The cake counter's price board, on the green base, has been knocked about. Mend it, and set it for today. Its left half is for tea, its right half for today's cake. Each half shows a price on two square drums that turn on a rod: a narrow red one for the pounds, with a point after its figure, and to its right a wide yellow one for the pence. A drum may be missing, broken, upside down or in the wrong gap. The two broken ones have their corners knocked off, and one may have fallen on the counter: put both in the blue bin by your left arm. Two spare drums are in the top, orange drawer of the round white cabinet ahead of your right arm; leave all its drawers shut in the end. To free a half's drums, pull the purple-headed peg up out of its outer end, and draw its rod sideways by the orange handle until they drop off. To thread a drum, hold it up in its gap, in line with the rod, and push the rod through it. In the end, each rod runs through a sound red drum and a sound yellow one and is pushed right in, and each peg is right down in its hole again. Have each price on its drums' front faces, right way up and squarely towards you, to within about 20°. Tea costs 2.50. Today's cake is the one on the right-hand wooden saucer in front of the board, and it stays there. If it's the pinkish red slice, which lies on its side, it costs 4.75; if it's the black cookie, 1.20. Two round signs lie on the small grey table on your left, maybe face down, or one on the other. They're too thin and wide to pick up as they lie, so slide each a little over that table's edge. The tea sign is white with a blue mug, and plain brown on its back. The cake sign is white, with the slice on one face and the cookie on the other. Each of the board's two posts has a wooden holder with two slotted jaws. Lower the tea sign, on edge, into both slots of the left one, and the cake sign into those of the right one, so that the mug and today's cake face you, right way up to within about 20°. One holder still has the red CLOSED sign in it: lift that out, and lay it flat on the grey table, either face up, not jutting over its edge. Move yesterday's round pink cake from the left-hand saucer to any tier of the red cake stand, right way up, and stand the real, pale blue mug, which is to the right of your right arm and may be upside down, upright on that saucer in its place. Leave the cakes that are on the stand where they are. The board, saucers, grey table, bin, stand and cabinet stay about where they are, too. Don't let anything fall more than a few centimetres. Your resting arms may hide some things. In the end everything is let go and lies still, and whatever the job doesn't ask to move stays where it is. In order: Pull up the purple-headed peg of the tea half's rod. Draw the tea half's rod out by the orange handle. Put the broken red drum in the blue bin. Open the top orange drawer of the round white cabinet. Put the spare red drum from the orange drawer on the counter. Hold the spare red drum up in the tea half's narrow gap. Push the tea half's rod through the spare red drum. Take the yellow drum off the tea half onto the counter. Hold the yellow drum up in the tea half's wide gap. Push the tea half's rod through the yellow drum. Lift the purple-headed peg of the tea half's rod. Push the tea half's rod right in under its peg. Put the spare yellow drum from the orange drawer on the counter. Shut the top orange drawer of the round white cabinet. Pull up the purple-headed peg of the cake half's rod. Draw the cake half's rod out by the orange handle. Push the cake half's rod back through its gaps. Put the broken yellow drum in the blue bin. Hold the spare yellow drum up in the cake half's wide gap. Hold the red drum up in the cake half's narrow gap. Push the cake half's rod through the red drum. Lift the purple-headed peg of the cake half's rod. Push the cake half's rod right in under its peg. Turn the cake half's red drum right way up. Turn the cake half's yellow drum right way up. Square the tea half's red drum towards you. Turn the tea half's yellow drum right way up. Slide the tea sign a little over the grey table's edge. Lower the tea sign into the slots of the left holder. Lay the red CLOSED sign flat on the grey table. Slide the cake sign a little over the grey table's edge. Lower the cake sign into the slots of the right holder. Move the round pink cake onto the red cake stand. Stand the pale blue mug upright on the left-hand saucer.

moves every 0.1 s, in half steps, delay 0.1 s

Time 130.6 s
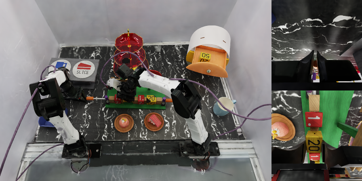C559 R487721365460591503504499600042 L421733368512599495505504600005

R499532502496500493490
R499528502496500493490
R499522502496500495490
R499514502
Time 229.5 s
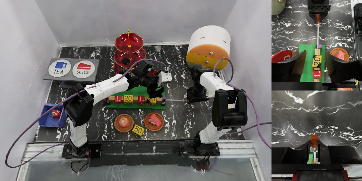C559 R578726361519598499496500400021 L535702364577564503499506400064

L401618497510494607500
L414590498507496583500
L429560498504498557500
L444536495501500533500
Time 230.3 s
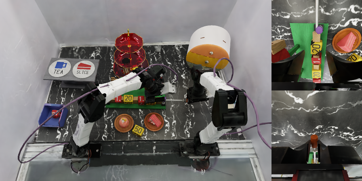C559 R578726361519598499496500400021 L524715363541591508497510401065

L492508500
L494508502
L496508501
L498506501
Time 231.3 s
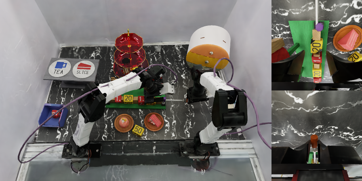C559 R578726361519598499496500400021 L523716363539592508497510401065

hold
L500522500
L501538502500498500500
L501542504
L506540507
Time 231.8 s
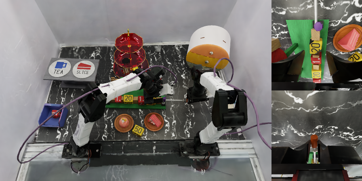C559 R578726361519598499496500400021 L522719362538592507496509400065

L509530510
L509526508503498495500
L509522508
L509520508
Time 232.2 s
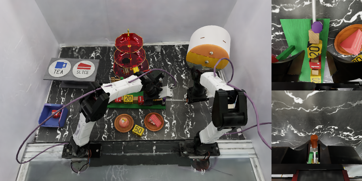C559 R578726361519598499496500400021 L522725362538592507496509400065

L506518507
L506520505
L504520505
L506514505
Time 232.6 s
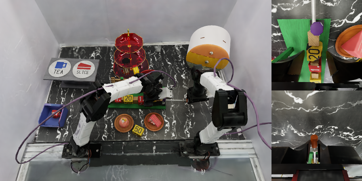C559 R578726361519598499496500400021 L522727363538592507496509400065

L506510507
L506504505
L506502505
L503502503
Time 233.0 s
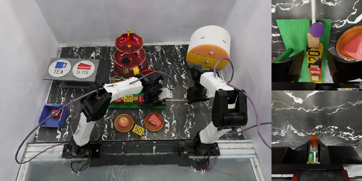C559 R578726361518598499496500400021 L523728363538592507496509400065

L503502503501498498492
L503502503501498498492
L501502502500498500484
L501500502500498500484
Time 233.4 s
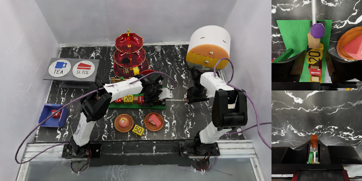C559 R578726361518598499496500400021 L523729363539592508497510401055

L501498502500498500484
L500498500500498500484
L500498500500498500484
L500498500500498500492
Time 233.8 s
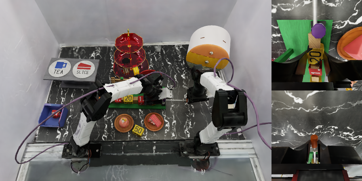C559 R578726361518598499496500400021 L523729363539592508497510400044

L500498500500500500492
L500498500500500500492
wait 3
L500482500503500497490
L500466500505500494490
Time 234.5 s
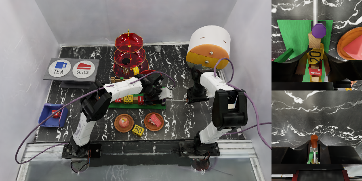C559 R578726361518598499496500400021 L523729363539592508498510400044

L499444498507500490490
L499424498511500486490
L499394498515500481490
L500370500520500475490
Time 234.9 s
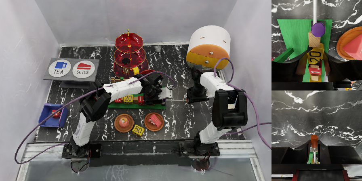C559 R578726361518598499496500400021 L523726363541591509498511401044

L451372489515480479490
L400390479506462486490
L359408472500444492490
L345416476496436493490
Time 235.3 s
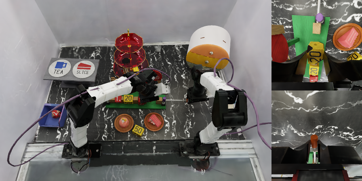C559 R578726361518598499496500400021 L512711361546587519512515402044

L344426472494432493490
L342438465493432496490
L337454462491432496490
L336466458489432499490
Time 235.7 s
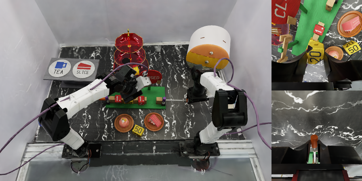C559 R578726361518598499496500400021 L488701358540586531544512411044

L331476457489432499490
L333482455489432499490
L332488451487434500490
L334490450487436500490
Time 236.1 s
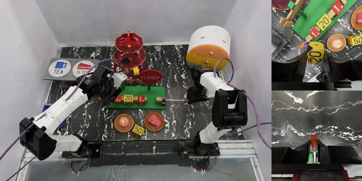C559 R578726361518598499496500400021 L462697353529587541574507433044

L337492449485438500490
L341496446485442498490
L348500442484448496490
L354504440484456496490
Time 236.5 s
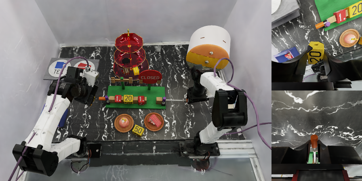C559 R578726361518598499496500400021 L437694350513588545593505464044

L362510442486470496490
L368514447490480495490
L372520454494494495490
L375526463496504495490
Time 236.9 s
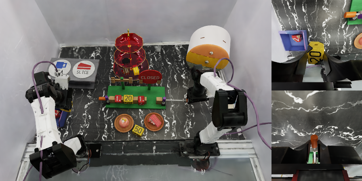C559 R578726361518598499496500400021 L407696340499591540600502498044

L380528472501512496490
L382528480504516499490
L407532496509520504490
L429536508514522506490
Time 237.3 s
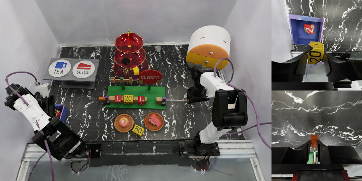C559 R578726361518598499496500400021 L388704332502594534600496504044

L462522519515522508490
L487512518514518504490
L501502516511514501490
L506500515508512500490
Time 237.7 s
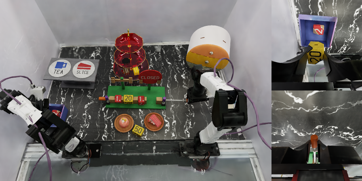C559 R578726361518598499496500400021 L382707333501593537600500499044

L508500512508510500490
L509500510508510498490
L509500508506508498490
L508498506504506499490
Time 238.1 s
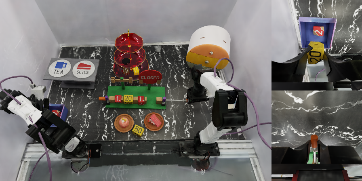C559 R578726361518598499496500400021 L382707334502592539600500496044

L505500503
L504500501
hold
hold
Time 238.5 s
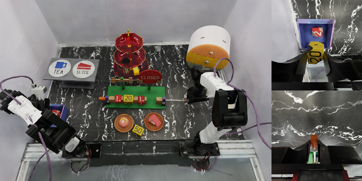C559 R578726361518598499496500400021 L383708335503592540600499494044

hold
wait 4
L498512499
L495528497
L495548497
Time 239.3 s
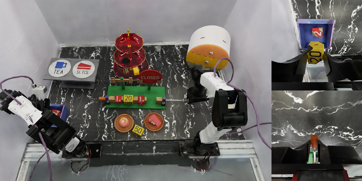C559 R578726361518598499496499400021 L383708335503592540600499494044

L492558500
L488562503
L485558506
L483548507
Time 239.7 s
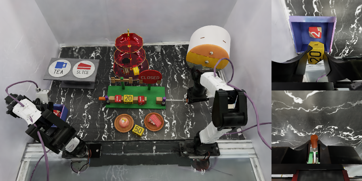C559 R578726361518598499496499400021 L385716334504592539600498494044

L483542507
L483536507
L487532506
L490528507
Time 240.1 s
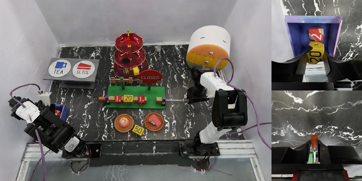C559 R578726361518598499496499400021 L384722334503592540600499494044

L492526509
L494524508
L495526510
L496526509
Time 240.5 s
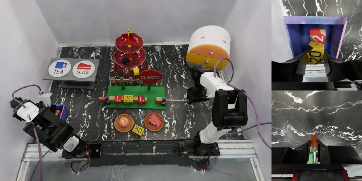C559 R578726361518598499496499400021 L383725335502591541600500494044

L496524509
L498518507
L497514505
L499512502499496496516
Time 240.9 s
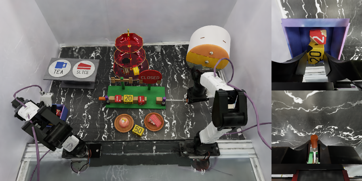C559 R578726361518598499496499400021 L383726336502591541600501493044

L500512500497496497516
L500512500497496497514
L502512499496496495500
L501512498496496495500
